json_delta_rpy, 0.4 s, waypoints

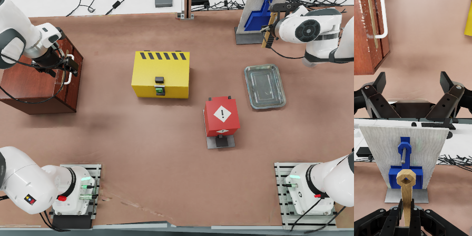R 683 -407 205, 69 -3 -72, -2 -100 2, 18. L 404 483 303, 0 0 -100, -1 -100 0, 88. Camera -39 5 1038, 32 4 -95, -1 -100 -5

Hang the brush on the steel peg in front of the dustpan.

{"right": {"position": {"x": 14.8, "y": 9.6, "z": -2.1}, "rotation": {"roll": 0.9, "pitch": -1.4, "yaw": 0.9}, "grip": 0.00}, "left": {"position": {"x": 0.0, "y": 0.0, "z": 0.1}}}
